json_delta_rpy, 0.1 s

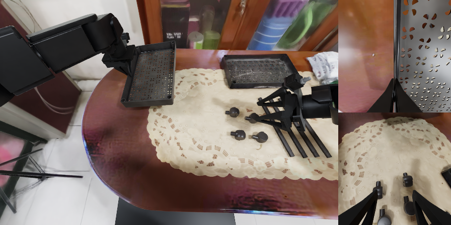R 438 -233 116, 28 68 -68, 93 -37 1, 53. L 619 174 80, -6 -19 -98, -5 -98 19, 2. Base. Camera 220 25 487, 50 1 -87, 1 -100 -1

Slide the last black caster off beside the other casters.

{"right": {"position": {"x": -10.9, "y": -7.7, "z": 3.4}, "rotation": {"roll": -1.1, "pitch": 0.3, "yaw": 0.0}, "grip": 0.54}, "left": {"position": {"x": 7.7, "y": 0.5, "z": 1.3}, "rotation": {"roll": 2.0, "pitch": -1.0, "yaw": -0.2}, "grip": 0.00}, "base": {"forward": 0.0, "left": 0.0, "turn_left": -0.1}}
